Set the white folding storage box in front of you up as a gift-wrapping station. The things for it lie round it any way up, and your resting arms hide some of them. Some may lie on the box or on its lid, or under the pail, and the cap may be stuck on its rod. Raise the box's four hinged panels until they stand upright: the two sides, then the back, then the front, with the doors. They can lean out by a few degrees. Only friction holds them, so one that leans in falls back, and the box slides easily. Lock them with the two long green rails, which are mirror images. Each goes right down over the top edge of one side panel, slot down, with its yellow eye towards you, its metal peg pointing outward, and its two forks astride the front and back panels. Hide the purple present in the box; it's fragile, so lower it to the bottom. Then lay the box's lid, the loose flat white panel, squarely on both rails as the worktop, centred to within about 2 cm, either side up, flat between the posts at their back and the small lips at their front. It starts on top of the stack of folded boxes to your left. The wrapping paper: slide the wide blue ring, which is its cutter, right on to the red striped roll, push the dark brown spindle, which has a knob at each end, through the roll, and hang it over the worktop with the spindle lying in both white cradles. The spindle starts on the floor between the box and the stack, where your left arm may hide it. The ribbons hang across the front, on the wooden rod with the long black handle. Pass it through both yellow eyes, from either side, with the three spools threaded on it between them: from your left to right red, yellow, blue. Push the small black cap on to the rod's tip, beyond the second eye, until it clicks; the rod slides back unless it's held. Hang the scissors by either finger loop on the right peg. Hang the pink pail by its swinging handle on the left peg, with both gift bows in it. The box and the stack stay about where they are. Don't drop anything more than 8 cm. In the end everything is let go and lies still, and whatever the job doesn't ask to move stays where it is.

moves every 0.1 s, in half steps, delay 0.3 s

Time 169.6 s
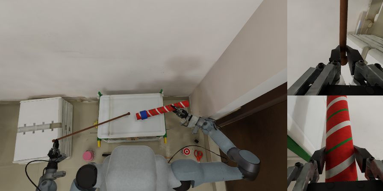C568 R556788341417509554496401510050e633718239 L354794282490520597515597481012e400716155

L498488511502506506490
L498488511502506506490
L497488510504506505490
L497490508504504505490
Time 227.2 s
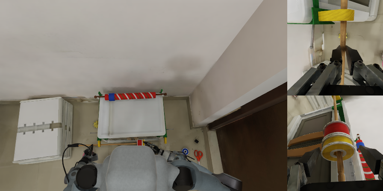C568 R504822278412512546498402522078e622747211 L408826275507570571504571430010e410717151

hold
R531498492
R561496486
R553500488
R551502487
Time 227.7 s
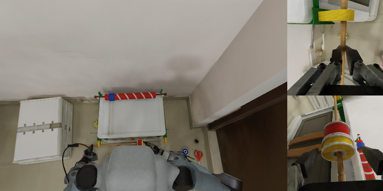C568 R505821278412512546498403522082e623746211 L408826275507570571504571430010e410717151

R561498486500500500500
R575506482500500496500
R551504487
R545520489499500485500
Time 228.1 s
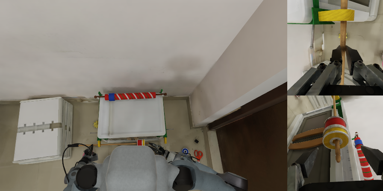C568 R516820276412512546498402522082e626739213 L408826275507570571504571430010e410717151

R553530488500500477500
R553530488502500476500
R551534487501500474500
R553540487499500468500
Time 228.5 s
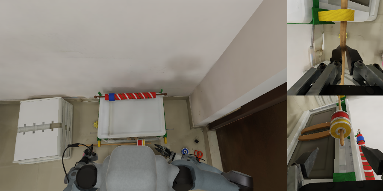C568 R527823273413519546491403522082e629731216 L408826275507570571504571430010e410717151

R539528490500500477500
R537528490500500478500
R547540489501500470500
R539530490500500477500
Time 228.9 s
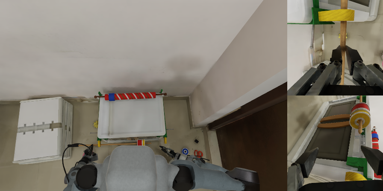C568 R538831271419536546471407522082e632722221 L408826275507570571504571430010e410717151

R536528487500500478500
R548538486499500470500
R538530488500500477500
R536528488500500478500
